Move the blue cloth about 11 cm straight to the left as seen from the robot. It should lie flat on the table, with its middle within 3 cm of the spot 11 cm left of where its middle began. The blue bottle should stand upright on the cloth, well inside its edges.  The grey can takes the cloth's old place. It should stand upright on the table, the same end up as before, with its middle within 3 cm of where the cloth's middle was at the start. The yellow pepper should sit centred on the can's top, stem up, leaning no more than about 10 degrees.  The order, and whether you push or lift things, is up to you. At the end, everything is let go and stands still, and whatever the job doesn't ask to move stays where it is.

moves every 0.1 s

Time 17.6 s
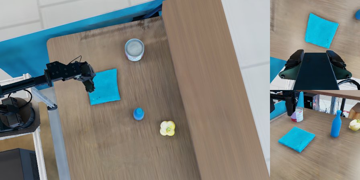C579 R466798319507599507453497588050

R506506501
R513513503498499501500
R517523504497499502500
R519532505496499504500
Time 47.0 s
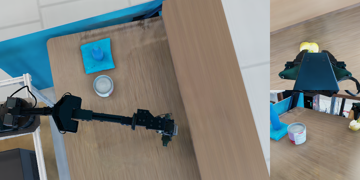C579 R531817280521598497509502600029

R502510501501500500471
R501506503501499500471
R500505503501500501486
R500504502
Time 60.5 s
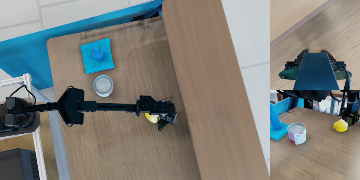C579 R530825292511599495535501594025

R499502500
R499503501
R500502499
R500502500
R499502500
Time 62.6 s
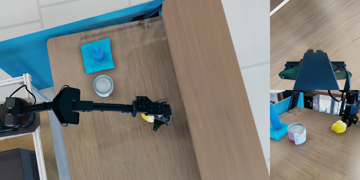C579 R525826292507600496535501594005

R501498500500501499495
R500493499
R499489500
R497486500
R496483500
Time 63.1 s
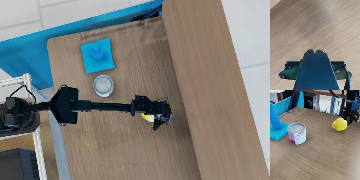C579 R525823292509600496535501594005

R494483500
R494483500
R495490500
R497497500
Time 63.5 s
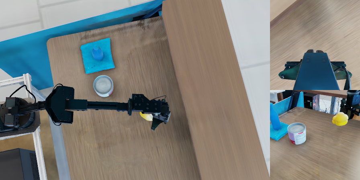C579 R524816292510599496535500594005

R498501501
hold
R499502500
hold
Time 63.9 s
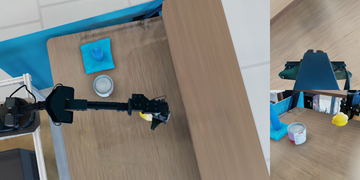C579 R524816292510599496535500594005

hold
hold
R497496502498494496496
R495491504497488492496
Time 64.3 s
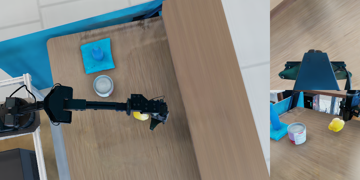C579 R522817292511599496531500595000

R494485505497486489500
R494482506497486487500
R492483507497485487500
R500500500500500500500
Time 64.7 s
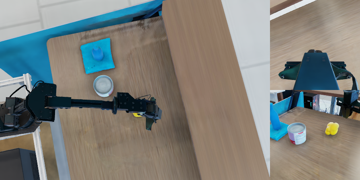C579 R520811292526597496516500599000

R500500500500500500500
R501501501499496497500
R499500502
R502496501
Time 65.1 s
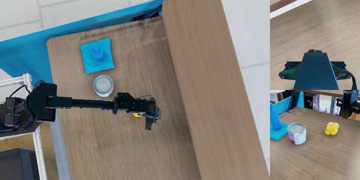C579 R520812292525597496516500599000

R501497501
R501498501
R501499501
R501498500
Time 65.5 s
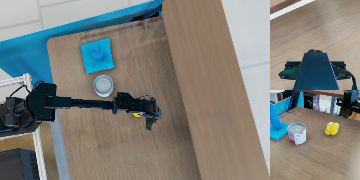C579 R520812292526596496515500599000

hold
hold
R496495509500497501517
R492490518500494503517
R494492515500495502512
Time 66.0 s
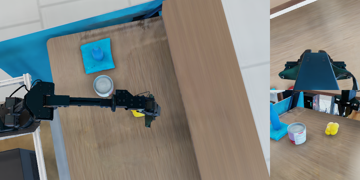C579 R519810294526597497512500599015

R495493516500495502534
R494493515500495503533
R494493514500496503519
R495493514500496502500
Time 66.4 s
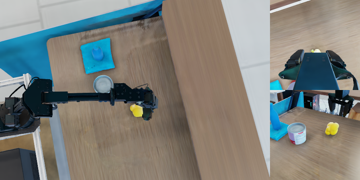C579 R516808300521598498505501600049

R495494512500497502500
R496495509500497501500
R497494508500497501500
R497495508
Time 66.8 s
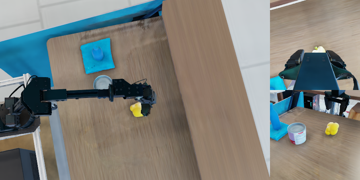C579 R514807303519598498502502600049

R497495508501498501500
R497496507501498501500
R499497505
R500498503
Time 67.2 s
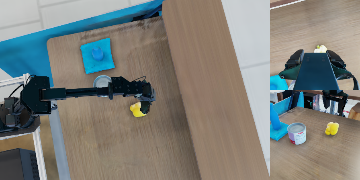C579 R514806304519598499500501600049

R500498503
R499499502
R499499502
R499500502
hold
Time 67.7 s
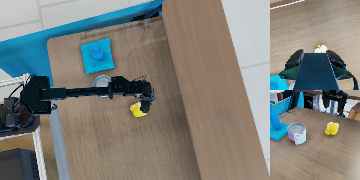C579 R513806305519598499500501600049

hold
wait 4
R491503494499494503500
R481504487499489505500
R474506481499488507500
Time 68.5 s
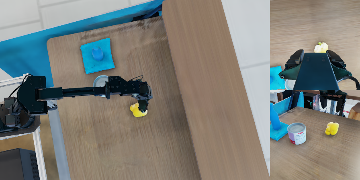C579 R509806305516599501485502599049

R470511478499486509500
R481508484499493505500
R482509483498494505500
R477514481498488507500
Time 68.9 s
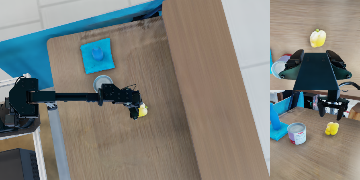C579 R501809300508600501470501596049

R484510486498493505500
R490516488499499502500
R492523490499498501500
R492524491498498502500
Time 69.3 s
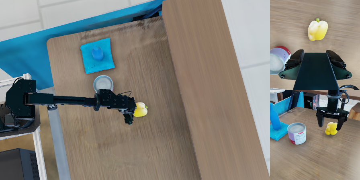C579 R495816296503600501462500592049

R498520494
R502518498
R503516498
R501513498
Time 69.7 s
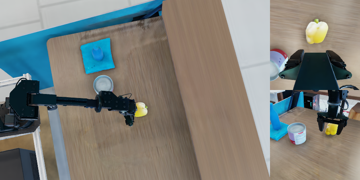C579 R496820296503600501462501592049

R502508500
R504506501
R505507502
R505507502
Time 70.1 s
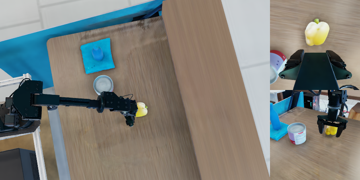C579 R497823296501600501462500592049

R507505501
R506505501
R503504500
R501504499
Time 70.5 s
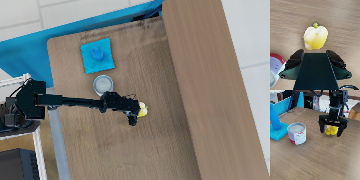C579 R499823296502600500462500592049

R500503499
R500502499
R500503499
R500503499
R499502499
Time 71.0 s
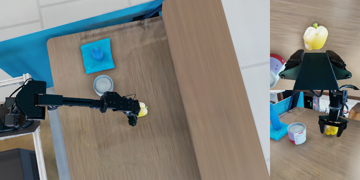C579 R499823296501600500462500593049

hold
hold
R505501501
R510501504
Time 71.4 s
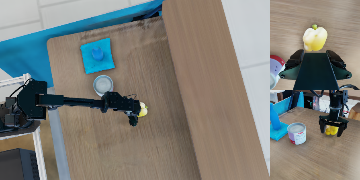C579 R500824296502600500463500593049

R512501504500501500500
R511501505
R510502505
R509502504
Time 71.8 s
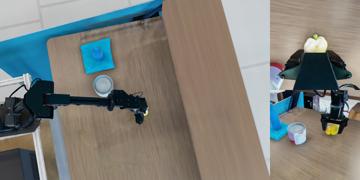C579 R505824298502600500464500593049

R505501503
R505501502
R506501502
R506501503
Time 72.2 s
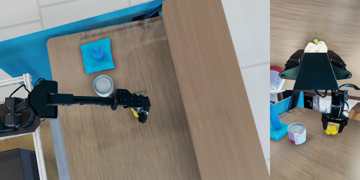C579 R507825299502600500464500593049

R505502503
R506502503
R505501502
R502500501
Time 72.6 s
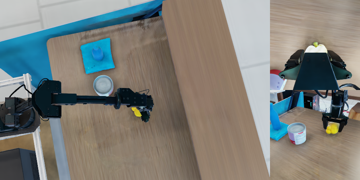C579 R509826300502600500463500593049

hold
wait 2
R502500501
R505501501
R504501501
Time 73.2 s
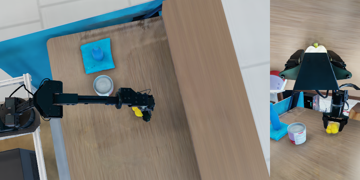C579 R510826300502600500463500593049

R502501501
R500501501501500501460
R500500500501500500460
R500500500500500500460
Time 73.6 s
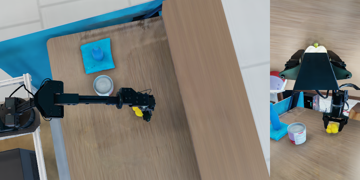C579 R510826300501600500463500593046

R500499501500500500460
R500500501500500500460
hold
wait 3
R500495500
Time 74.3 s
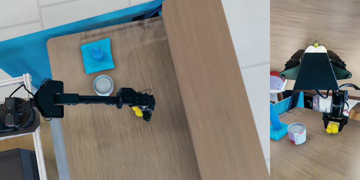C579 R510826300501600500463500593046

R500490500
R501486500
R501484500
R501490500
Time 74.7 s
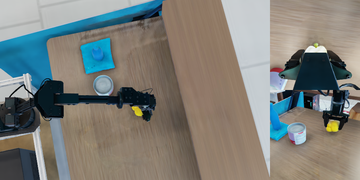C579 R510823300499600500463499593046

R501494500
R500496501
R500497500
R500496500
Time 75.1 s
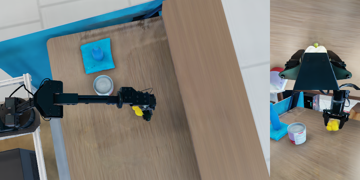C579 R510822300500600500463500593045

hold
hold
hold
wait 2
R499495501503496495490
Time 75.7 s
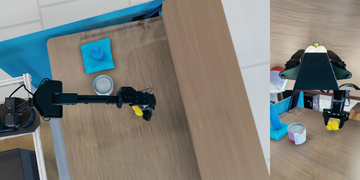C579 R510821300501600500463500593045

R498489503505492489490
R497484503506490486490
R495485503508490487490
R494486502508491487490
